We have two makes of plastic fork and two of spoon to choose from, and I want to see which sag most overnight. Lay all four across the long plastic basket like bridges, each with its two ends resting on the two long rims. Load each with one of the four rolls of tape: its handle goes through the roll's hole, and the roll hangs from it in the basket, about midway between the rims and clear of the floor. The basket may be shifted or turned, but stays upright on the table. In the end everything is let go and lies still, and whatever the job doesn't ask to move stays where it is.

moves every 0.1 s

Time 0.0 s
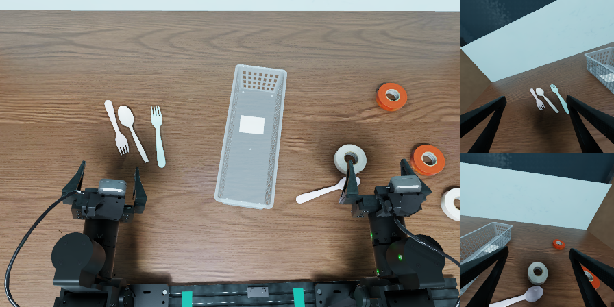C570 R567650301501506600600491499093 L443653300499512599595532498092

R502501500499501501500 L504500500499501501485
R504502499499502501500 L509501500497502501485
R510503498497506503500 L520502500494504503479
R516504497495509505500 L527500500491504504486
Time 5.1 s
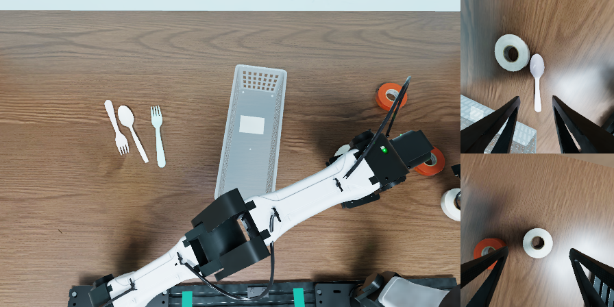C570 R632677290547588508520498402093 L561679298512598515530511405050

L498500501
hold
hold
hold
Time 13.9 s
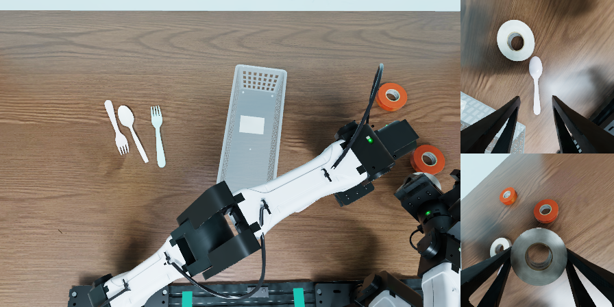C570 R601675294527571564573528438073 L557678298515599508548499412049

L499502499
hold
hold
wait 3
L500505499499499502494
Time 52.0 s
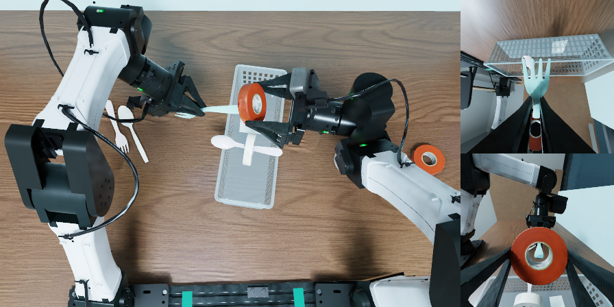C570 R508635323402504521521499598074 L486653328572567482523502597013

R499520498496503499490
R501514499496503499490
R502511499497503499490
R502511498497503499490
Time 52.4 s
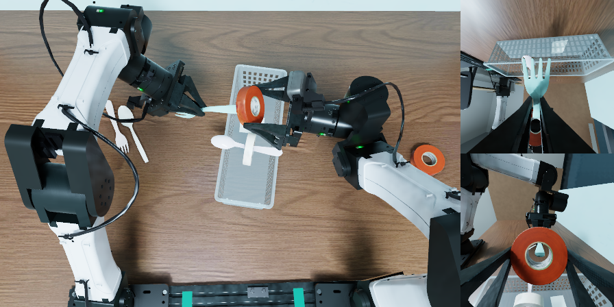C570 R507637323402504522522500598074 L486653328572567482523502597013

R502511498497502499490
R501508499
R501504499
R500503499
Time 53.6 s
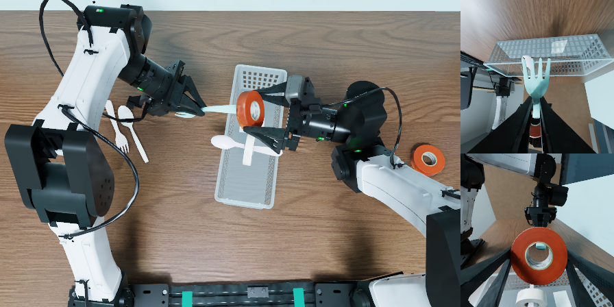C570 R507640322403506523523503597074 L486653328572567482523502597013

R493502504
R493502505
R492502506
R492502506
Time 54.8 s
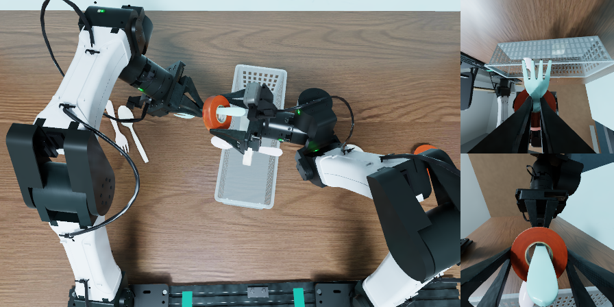C570 R491652327403507524524502597074 L485654328571568481524502597012

R490500507 L501498501
R494498505 L500498501
R496497504
R497496504
R497496504
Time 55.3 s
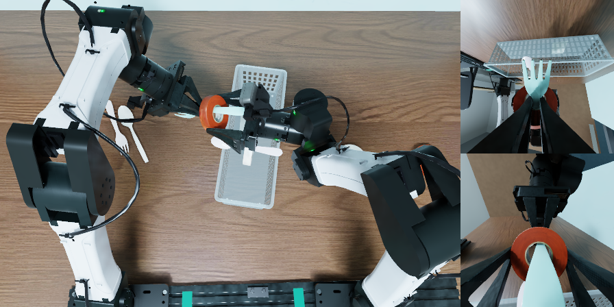C570 R490652327403507524524502597074 L486654328572567481524502597012

R496497504
R497497503
R498497502
R499497501
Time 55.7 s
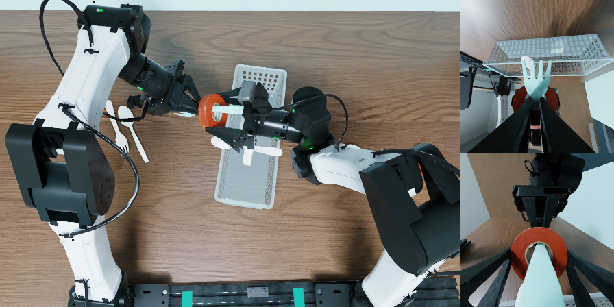C570 R490652328403506524524502597074 L486653329572567482523501597012

R499498501
R499498501
hold
hold
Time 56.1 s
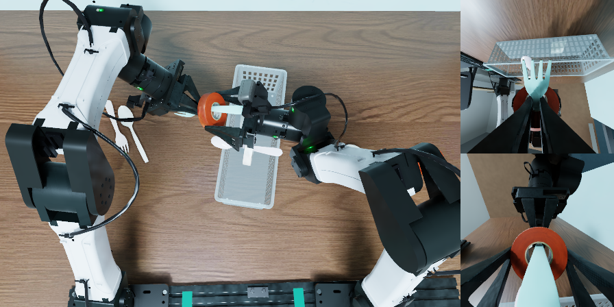C570 R489652328403506524524502597074 L486653329572567482523501597012

hold
hold
R500499500500500500519
R500500500500500500519
R500500500500500500515
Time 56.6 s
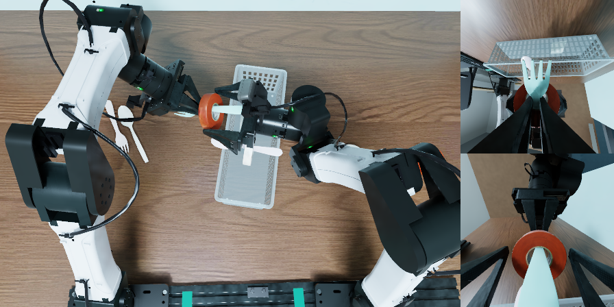C570 R489651328403506523523502597091 L485653329572567482523502597012

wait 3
R508501498
R514501496
R527500492
R539499488
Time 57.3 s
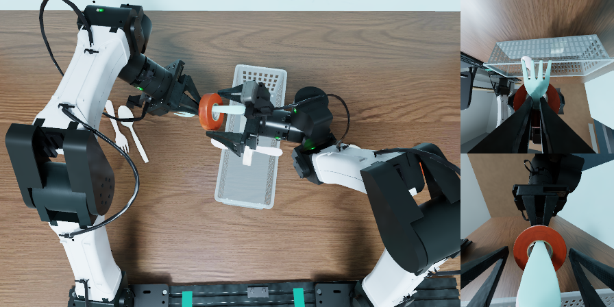C570 R491653328403507523523503597091 L485653329572567482523502597012

R542487488500501500500
R537475487501501499500
R536479486498506495500 L505502505502499503490
R540487487496511492500 L509503511505498505490
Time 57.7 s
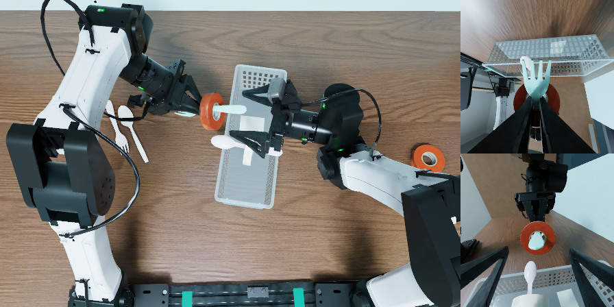C570 R504649325405513527529511595091 L487654330571568483523500597012

R554505489492519486500 L521506524511494511490
R566519493490525481500 L529507535515491516490
R576528496489530477500 L534506540516488521490
R580531497489532474500 L534505544517485523490
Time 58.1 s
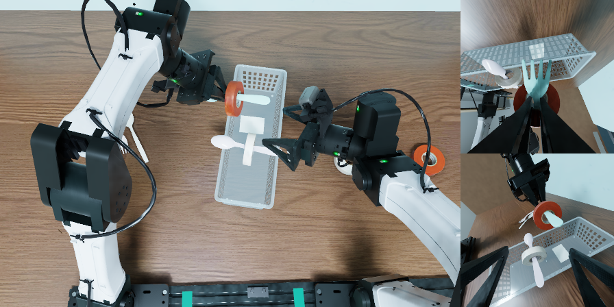C570 R524655321419539543555525580091 L499657340562579500521484596012

R583534497487533472500 L531506552519483524490
R585536496486533470500 L527513554518481525490
R586537497484533470500 L516515546515483521490
R587533498484532469500 L507511538513485517490
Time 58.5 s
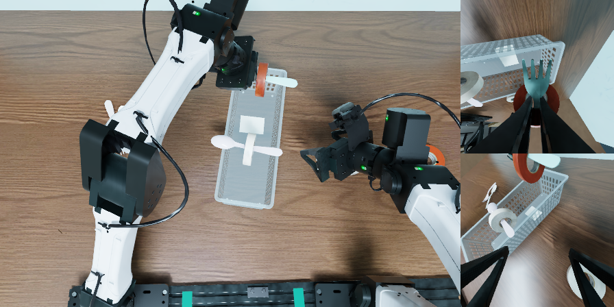C570 R549669316451571551584522550091 L513660353544588520515471595012

R580525501487529472500 L496503526510489512490
R572521502488526474500 L491496520508492507490
R555517500490520480500 L491494515506495504490
R542513498492515485500 L494494512505497503490
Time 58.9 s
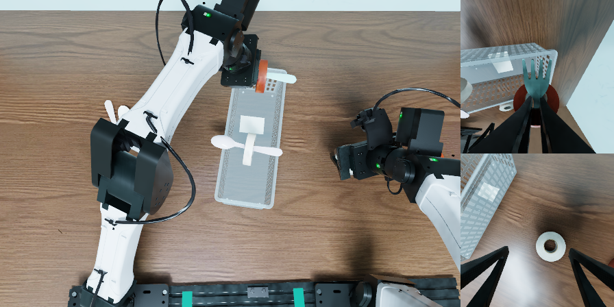C570 R567676316481586547596506527091 L512662356537589525512469594012

R527505499496510491500 L495494511505497502490
R518501500499506495500 L495496510504498502490
R512499501500504497500 L496497508503498502490
R509498501500503498500 L497498506
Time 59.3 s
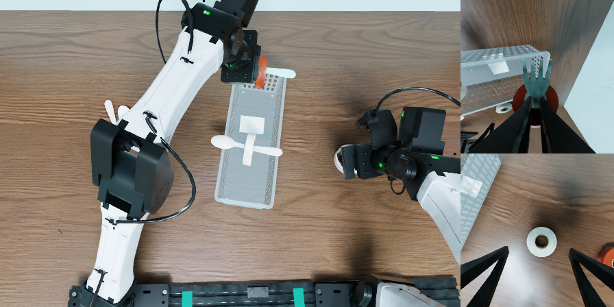C570 R571677316488588546597501522091 L512660358535589529511465593012

R508498501500503498500 L497500503
R507498500 L498501501
R505499500
R503499500
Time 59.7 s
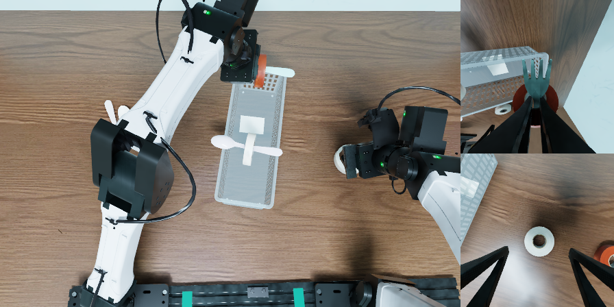C570 R572677316490588546598500521091 L511660358534589530511465593012

R502499500
hold
hold
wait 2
L500504500
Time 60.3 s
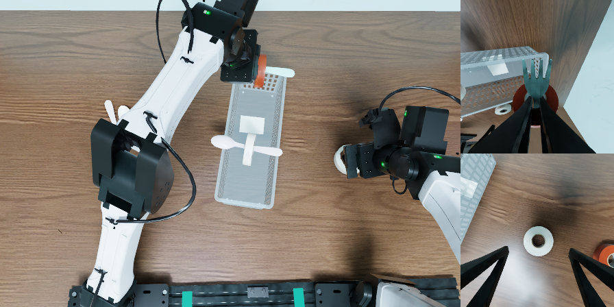C570 R573677316490588546598500520091 L511660358534589530511465593012

L500508500
L500518500
L499529497498501501490
L497534493497501502490
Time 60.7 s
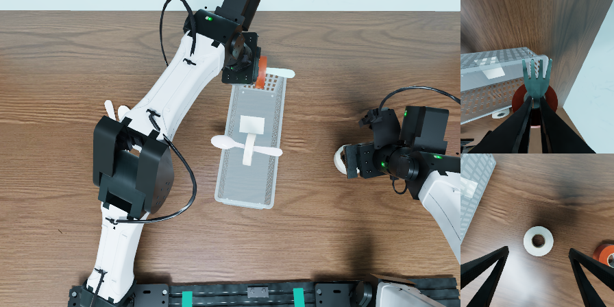C570 R573677316490588546598500520091 L512665360535588531510463592012

L497532493497501501490
L498526495
L499519497
L500512498
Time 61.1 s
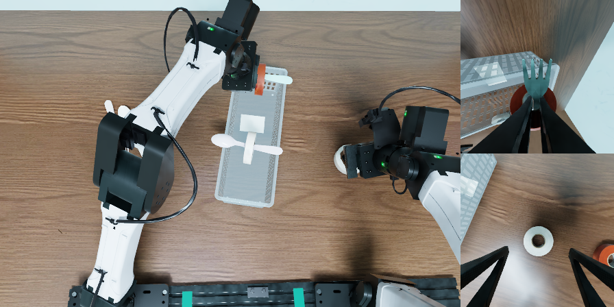C570 R573677316490588546598500520091 L512671360535588531510463592012

L499513496
L498513495
L498512495
L498512495
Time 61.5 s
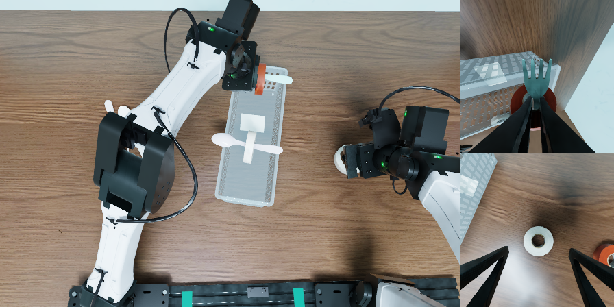C570 R573677316490588546598500520091 L512671360535588531510463592012

L498512495
L499509495
L499505497
L499504497
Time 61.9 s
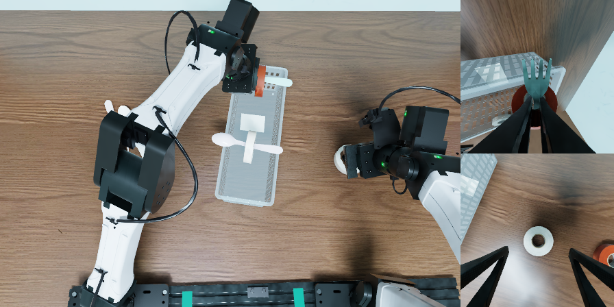C570 R573677316490588546598500520091 L512673360536588530511464593012

L499504497
L499504497
L498503498
L498503498
L498503498
L499503498
L499502498
L498502498
L498502499
L498502499
L499502499
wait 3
L499501500500500501530
L499501500500500501530
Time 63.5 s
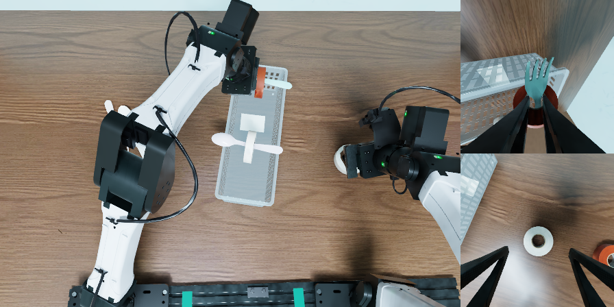C570 R573677316490588546598500520091 L512674359535589529511465593021

L500499501501500500520
L504491506503500498500
L504490506503500498500
L504490506503500498500
L502484503503500498500
L500478501503500498500
L497468497503500498500
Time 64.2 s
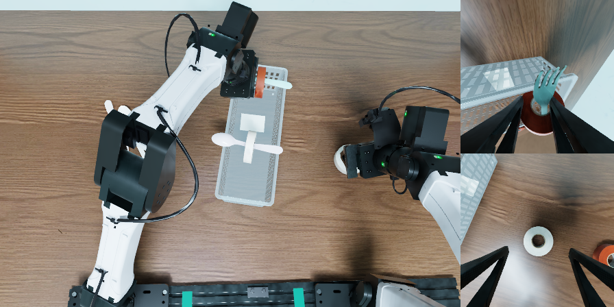C570 R573677316490588546598500520091 L511676358533590527512468594041

L495459493503500498500
L488459492503503498500
L483461495505505498500
L465471493504512500500
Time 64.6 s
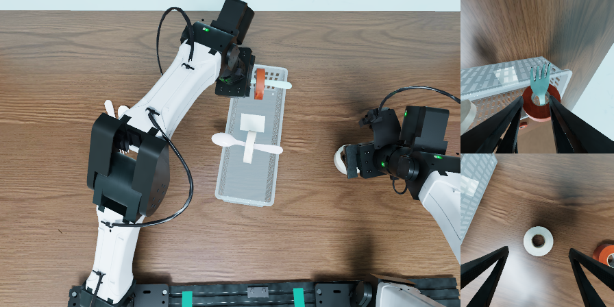C570 R573677316490588546598500520091 L507671355532591525516468594041

L450484486501518503500
L434494479499525506506
L427499476499531507506
L424498475500536506505
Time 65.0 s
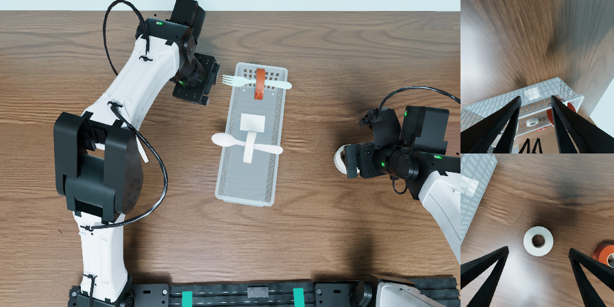C570 R573677316490588546598500520091 L484674349528595512536478591047

L424496476501539506500
L425497476502540506500
L425498476502541506500
L429499477502539506500
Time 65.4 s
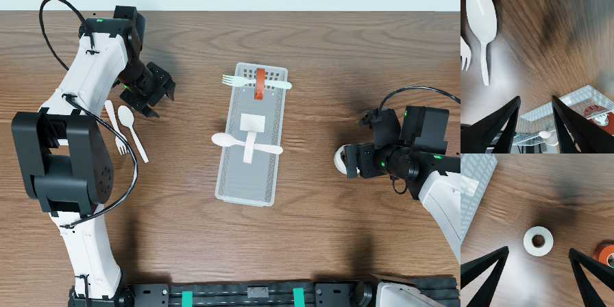C570 R573677316490588546598500520091 L458677342525597498566485574048

L431500479502537507500
L445501483502531507500
L458502485501525506500
L476501488500517504500
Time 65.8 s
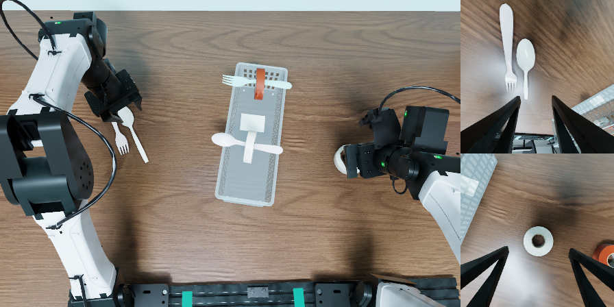C570 R573677316490588546598500520091 L440678339517598494584489553048

L488499490499511502500
L495498492499506501500
L497498494
L497498494
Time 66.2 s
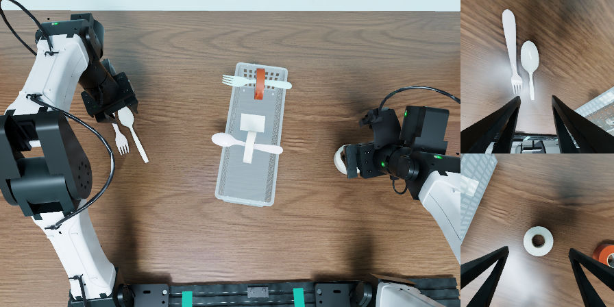C570 R573677316490588546598500520091 L439679338515599492588490546048

L498498494
L498497495
L498496498
L499496499
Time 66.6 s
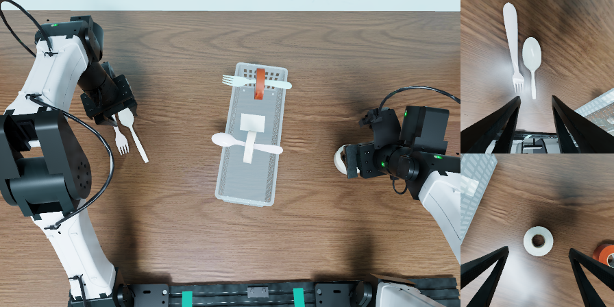C570 R573677316490588546598500520091 L438679336515598490588491546048

L499496500
L500496500
L500495501
L500495501
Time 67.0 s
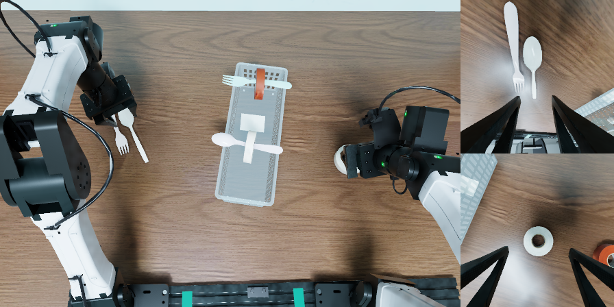C570 R573677316490588546598500520091 L438679336515598491588491547048

L500496501
L500498501
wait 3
R499500501 L500500501501500498500
R499500502 L500499501502500496500
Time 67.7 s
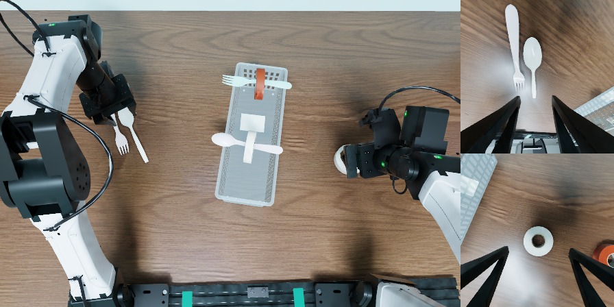C570 R573677316490588546598500520091 L438678336515598491588490547048

R499500503 L500499501503501493500
R498500504 L502499500504502491500
R498500505 L504499500504503492500
R498500504 L505500502504503493500
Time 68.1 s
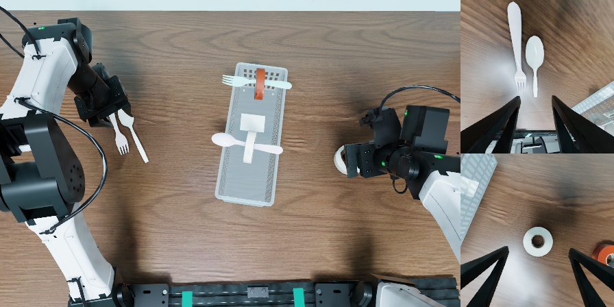C570 R573677316491588546598500520091 L436678335521598493587485546048

R499501504 L506500503503502495500
R499502503 L505500503502501496500
R499502503 L504500503502501497500
R499502503 L504500503
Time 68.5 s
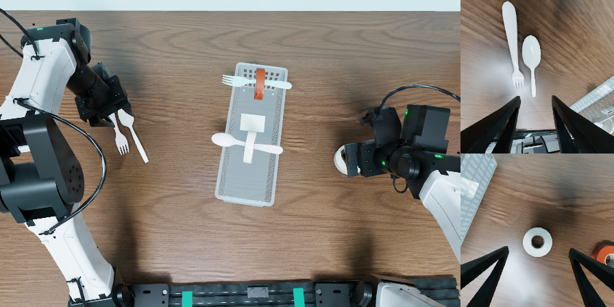C570 R573676317491588547598500520091 L437678335523597494587482545048

R499502502 L503500502
R499502501 L502500501
R499502501
hold
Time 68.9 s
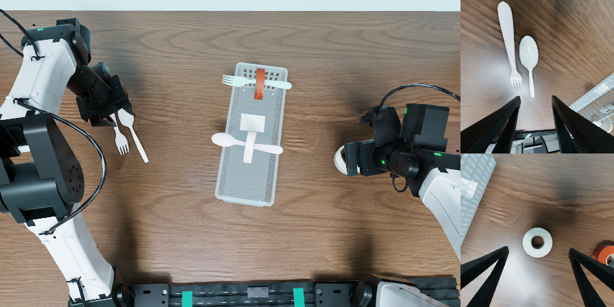C570 R573677317491588546598500519091 L438678336525597495587480544048

hold
hold
hold
R499505499 L500506498497500499488
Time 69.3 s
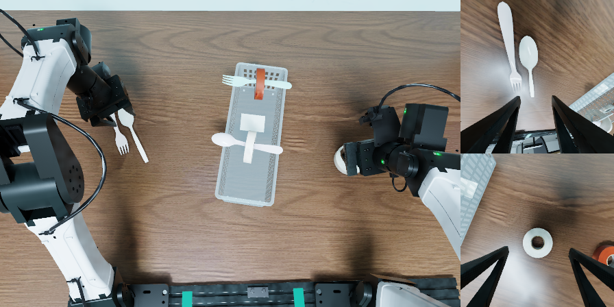C570 R573677317491588547598500519091 L438678336525597495587480544045

R498511498 L501511496494501498488
R497526495 L502523494490502496481
R496541490497500501500 L502535494488503494486
R496553484494500501500 L502546497489502495494
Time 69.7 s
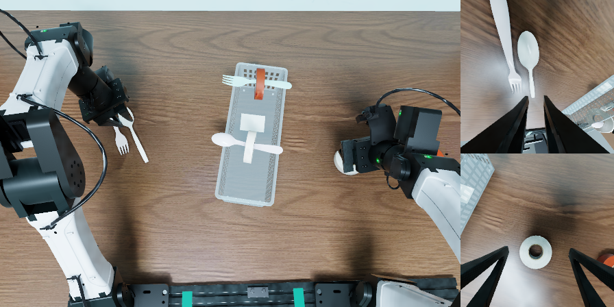C570 R572682321491585552598498520091 L438682335528595489587480544024

R497554482493500501500 L501549497492501497500
R498544486493500501500 L501540501495501498500
R498536490493500501500 L502534502494500498500
R498523491495500501500 L502527500494500498500
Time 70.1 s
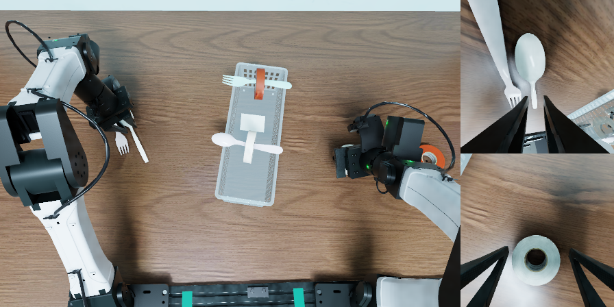C570 R572693321491587549598499520091 L438691335529594485587480544024

R498516489496500501500 L501521501495500499500
R498510488497500501500 L501514503
R498510487496500501500 L500512503
R498511486496500501500 L500512503
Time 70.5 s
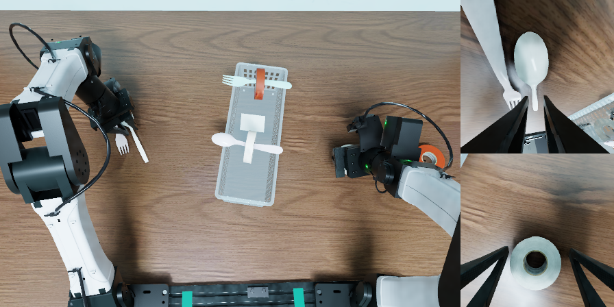C570 R572694321491587549598499520091 L438692335530594484587480544024

R498511487496500500500 L501512502
R499509489497500500500 L501511500
R500505494 L501506500
R500502497 L501502501
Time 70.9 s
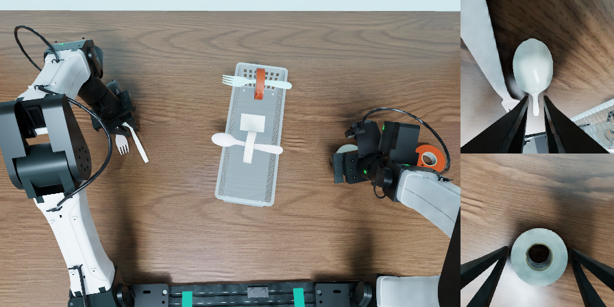C570 R572696318490588547598500520091 L438695336530594482587481545024

hold
hold
hold
hold
R500500500500500500460 L500500500500500500476
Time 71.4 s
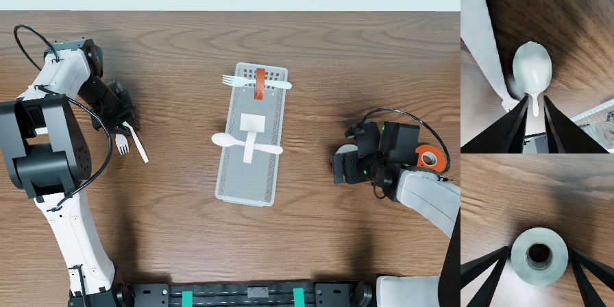C570 R572696318490588547598500520082 L438695336530594483587480545015

R500500500500500500460 L500500500500500500476
R500500500500500500478 L500500500500500500493
R500500500500500500478 L500500500500500500494
R500500500500500500478 L500500500500500500494
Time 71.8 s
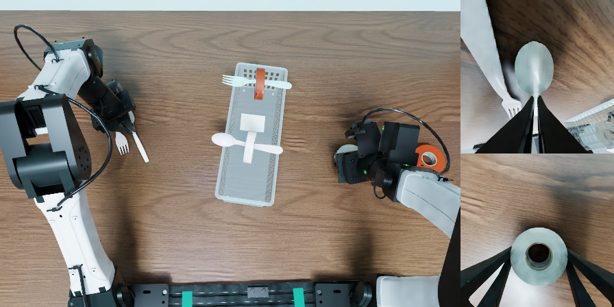C570 R572696318491588547598500520073 L438695336530594483587480545006

R500491500 L501493499
R500483500 L502486499
R494460499503497502490 L511473495498496498494
R489438504508494504490 L519462491496493497494
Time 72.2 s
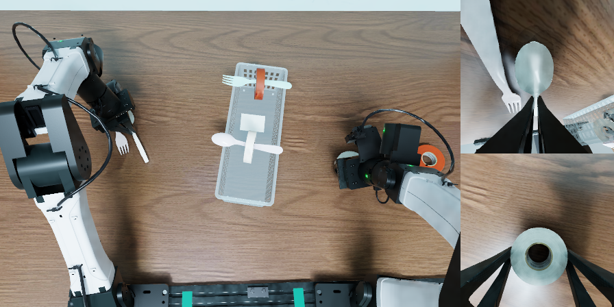C570 R571693312490591540598503520073 L439693334531593479586481547006

R475414510519487509490 L537454486493488496494
R462401512527480515490 L551448485493484495494
R445408502531472521490 L563443481491479493494
R434418494533466525490 L568443474488475492494
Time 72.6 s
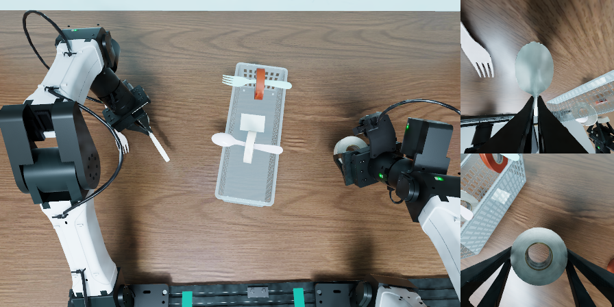C570 R562668313471577557593509536073 L455680329539588474579483559006

R427429486532462527490 L570447467484473491494
R424438477531460527490 L571449464481472490494
R423444471529460527490 L572449463480472489494
R424444467527460528490 L572448463479471489494
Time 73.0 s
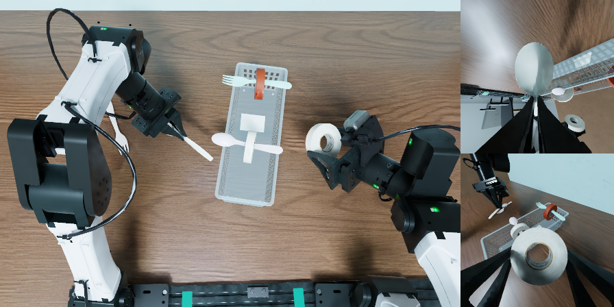C570 R540649311434541563571507570073 L477667319553580471561488578006

R432449465522463526490 L565451465480473490494
R441457464516466524490 L558455469481475491494
R457471469508473518490 L543465475484479493494
R470483476501479512490 L531473479486484494494
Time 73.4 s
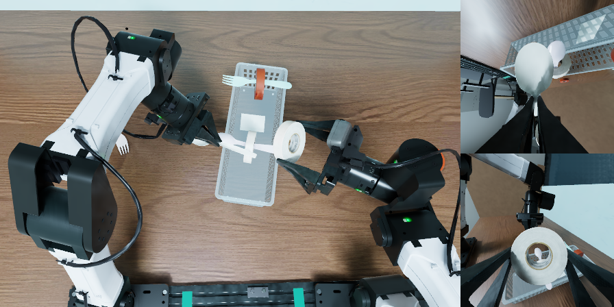C570 R523634304411509545545497589073 L494656312565571472543496590006

R484495485496487507490 L517482484489489496494
R491497490496492504490 L508488488493493498494
R496499493497496502490 L504491491496496499494
R497498494498497501490 L503492491498498499494
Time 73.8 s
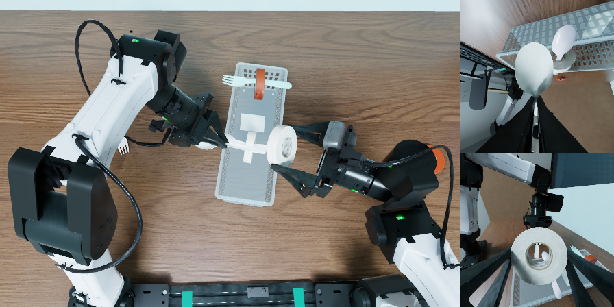C570 R520634303408506539539501592073 L497654311567568472537502593006

R497498495499497501490 L502492491
R497497495500497501490 L502492491
R498497496 L502493493
R499498497 L501495496
